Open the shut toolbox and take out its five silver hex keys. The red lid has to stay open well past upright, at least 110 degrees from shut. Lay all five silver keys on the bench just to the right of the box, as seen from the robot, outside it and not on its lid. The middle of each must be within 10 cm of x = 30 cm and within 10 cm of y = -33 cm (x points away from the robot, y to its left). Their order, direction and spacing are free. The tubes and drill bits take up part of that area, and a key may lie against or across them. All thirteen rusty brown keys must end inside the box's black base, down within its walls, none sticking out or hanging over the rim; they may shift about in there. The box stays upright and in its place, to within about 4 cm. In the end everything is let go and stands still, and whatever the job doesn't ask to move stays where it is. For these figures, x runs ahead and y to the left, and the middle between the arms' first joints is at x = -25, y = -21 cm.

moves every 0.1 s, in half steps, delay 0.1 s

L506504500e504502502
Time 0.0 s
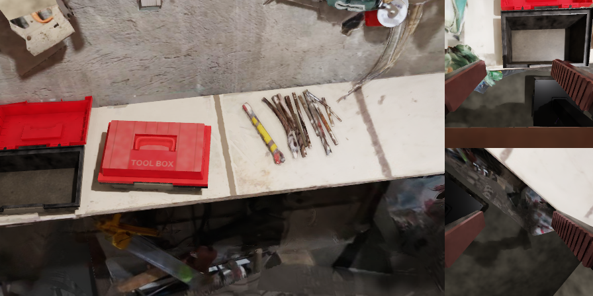C560 R615693345500597526571482568081e648662301 L391690339496596529600502508081e372664290

L528516501496500498500e518506505
L552528503494500498500e534512510
L578538504494500500500e549516512
L598544503494502500500e561518515
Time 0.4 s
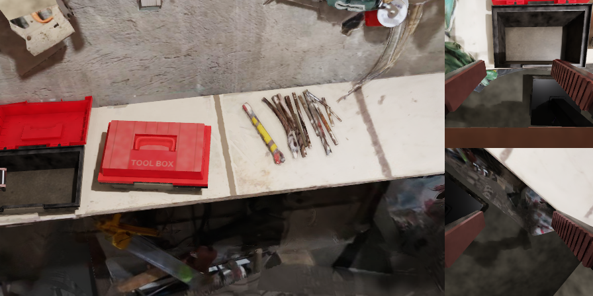C560 R615693345500597526571482568081e648662301 L398695340496596527600502510081e377666291

L618544502496504500500e573518514
L632540498498506500500e584518512
L640532495504508502500e590514510
L647522493510510502500e592510506
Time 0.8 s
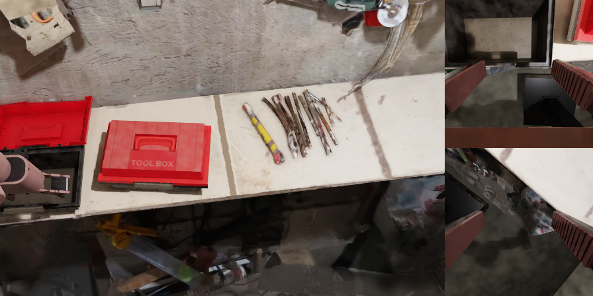C560 R615693345500597526571482568081e648662301 L423703341495597526600503509081e392669293

L649510489512512501500e592504502
L641496487516512499500e588500500
L629488484518512497500e578496498
L611484483516510497500e564494495
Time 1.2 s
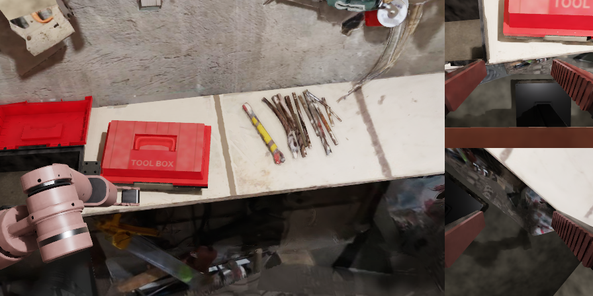C560 R615693345500597526571482568081e648662301 L452705340497593536600502503081e410670294

L583484486514508497500e550494496
L551488490508506498500e528496495
L520496493e512498499
L506498496
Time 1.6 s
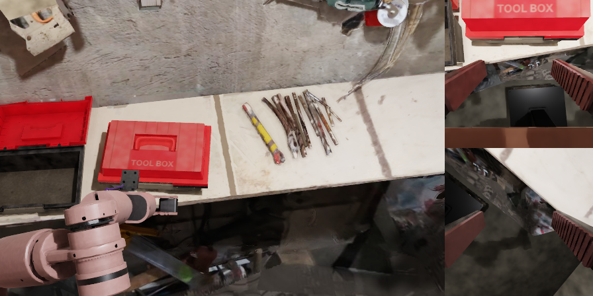C560 R615693345500597526571482568081e648662301 L466702338500590544600501498081e419669294

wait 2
L502500496
L502500496
hold
L502512502510500498460
L504522506518500499460
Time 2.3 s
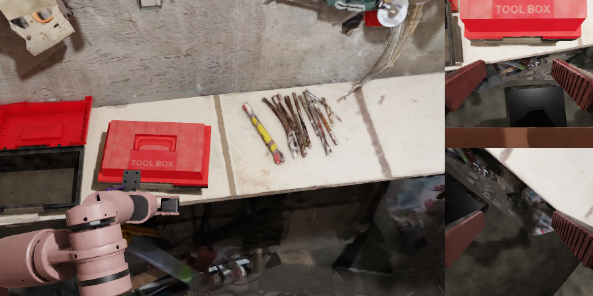C560 R615693345500597526571482568081e648662301 L467702338501589546600500498077e419670293

L502530504520502501460
L502518502514502501461e496534454
L500520502512500501476e503542434
L504524508518500499488
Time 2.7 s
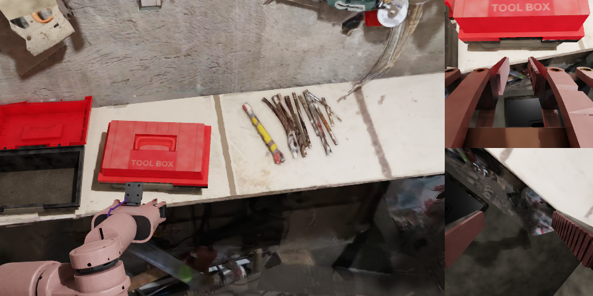C560 R615693345500597526571482568081e648662301 L468706340501582557600501497020e416676285

L502530506518500499500
L500522502512500499500
L500518508510498498500e494520450
L501518518516500501500e490518453
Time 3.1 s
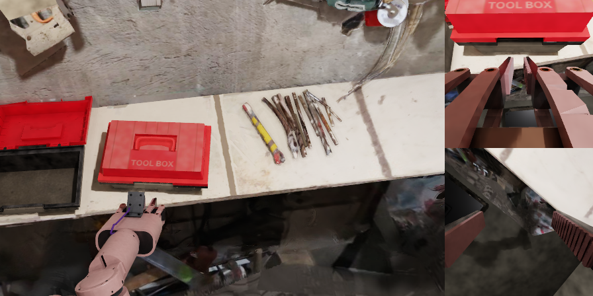C560 R615693345500597526571482568081e648662301 L468710342502575567600500497014e414683273

L501522516516500501500
L499518514514500501500
L499512518510500500500e496510466
L499508524510500500500e504510460
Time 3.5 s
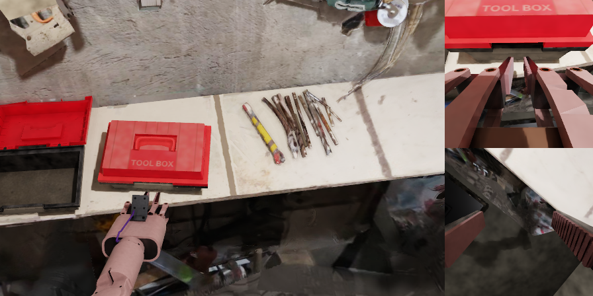C560 R615693345500597526571482568081e648662301 L469713346502566575600500497014e411685267

L499510524508498498500
L499508522508500498500
L499492514e513504473
L500478506e530504463
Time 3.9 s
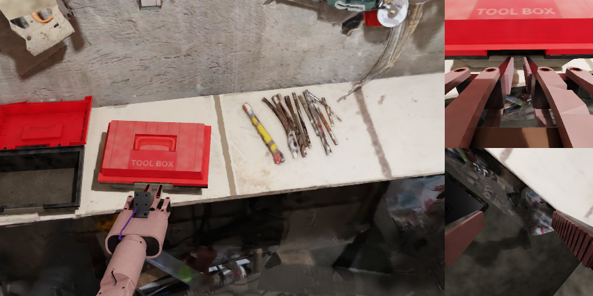C560 R615693345500597526571482568081e648662301 L469714351503562579600500496014e411686262

L500474502
L500474504
L500472506e529498485
L502472506e533498480
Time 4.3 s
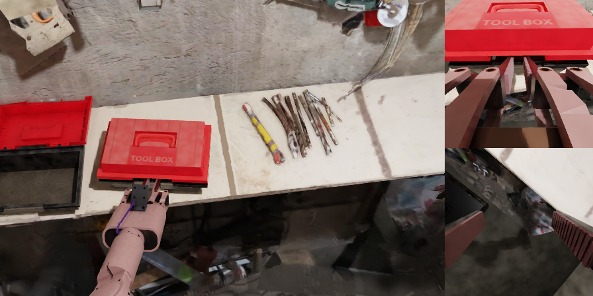C560 R615693345500597526571482568081e648662301 L469709352503561579600500497014e416686259

L500476506498498500500
L502474508496498500500
L502472510
L502472510498500500500
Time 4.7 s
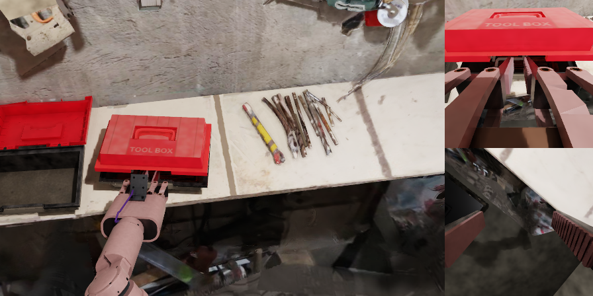C560 R615693345500597526571482568081e648662301 L469704354502563578600500497014e422685258

L500482506
L502482508498500500500
L501478512496500500500
L501474516
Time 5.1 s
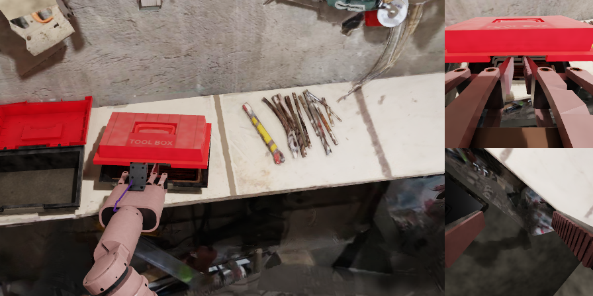C560 R615693345500597526571482568081e648662301 L469700355502564577600501497014e425684261

L501474516498500498500
L502484508
L502484510498500500500
L501480516
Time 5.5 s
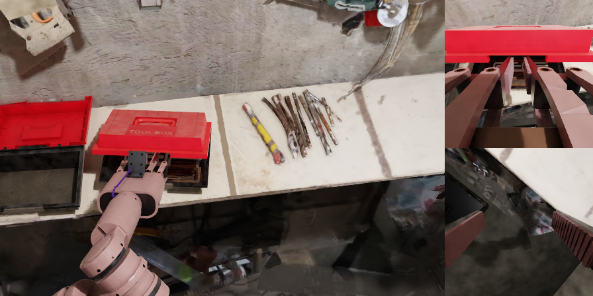C560 R615693345500597526571482568081e648662301 L469695358502566575600500497014e428682265

L501476520496500500500e504484544
L501476518e500482548
L499482514
L499486514498500500500
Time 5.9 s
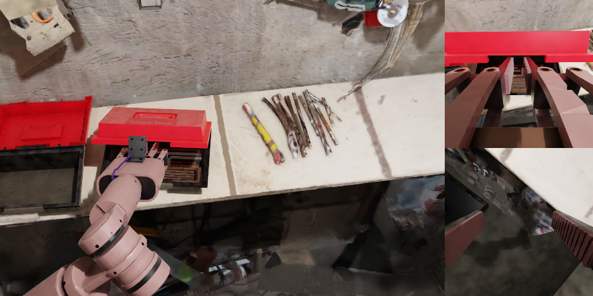C560 R615693345500597526571482568081e648662301 L470691361502567574600500497014e429678272

L501484520
L503480522498500500500e498480542
L501480522496500500500e494478548
L499484516
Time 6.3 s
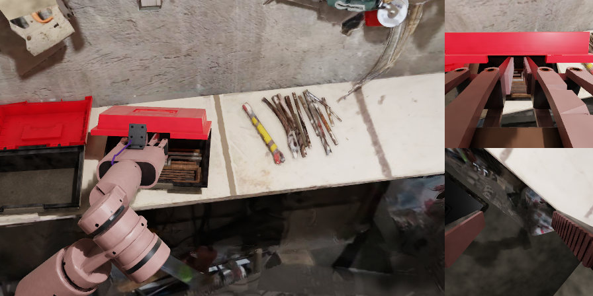C560 R615693345500597526571482568081e648662301 L470688365502569572600500497014e430676278

L499488516
L501488520498500500500
L501484524496500500500e494476542
L501484526e490474548
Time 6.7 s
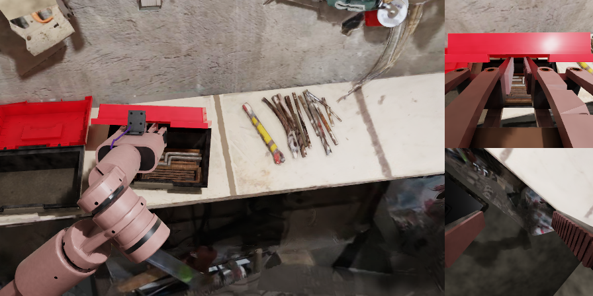C560 R615693345500597526571482568081e648662301 L470686369502571571600500497014e430672283

L499488518
L499492516498500500500
L501492522496500500500
L501488528496500500500e494474534
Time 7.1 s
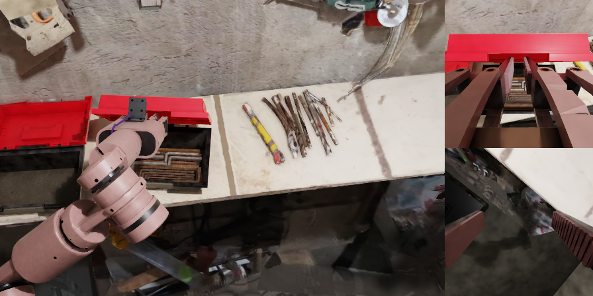C560 R615693345500597526571482568081e648662301 L469684373502572569600500498014e429668289

L501490526e490474536
L499490530498500502500
L501494528
L501494528496500500500
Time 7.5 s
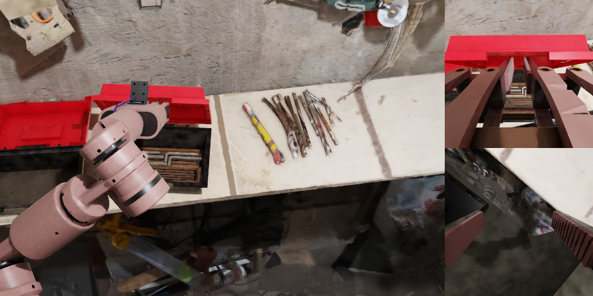C560 R615693345500597526571482568081e648662301 L470682379502574568600500497014e429664295

L501494526
L499494516
L499498514498500500500e491484518
L501502518e491480522
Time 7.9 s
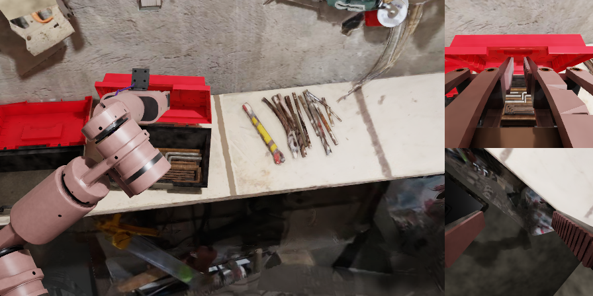C560 R615693345500597526571482568081e648662301 L470682383502575566600500497014e429660298

L499498522498500500500
L499500518
L499500516
L501500514498500502500
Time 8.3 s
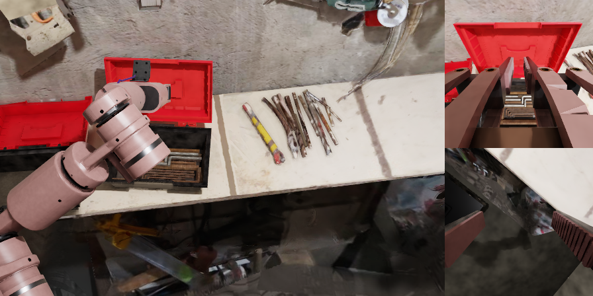C560 R615693345500597526571482568081e648662301 L470682387502576565600499497014e428657301

L502500510
L500486506494500500540
L500476504488500499540
L500470502486500499540
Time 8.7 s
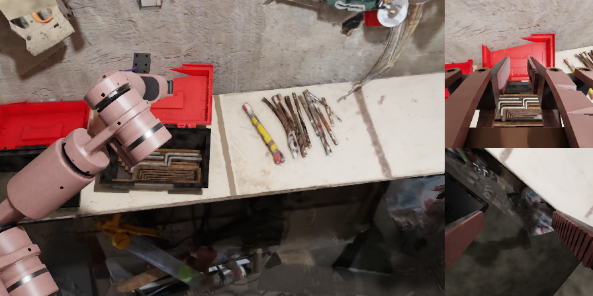C560 R615693345500597526571482568081e648662301 L470681389502579562600500497034e429653304

L500470498486500499538
L502482500494500500525
L502492502500500500513e496488510
Le494494506
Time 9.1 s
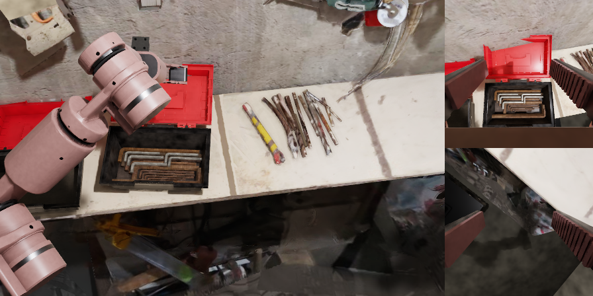C560 R615693345500597526571482568081e648662301 L470676389502583556600499497079e431646307

hold
hold
hold
L496508494500510502460
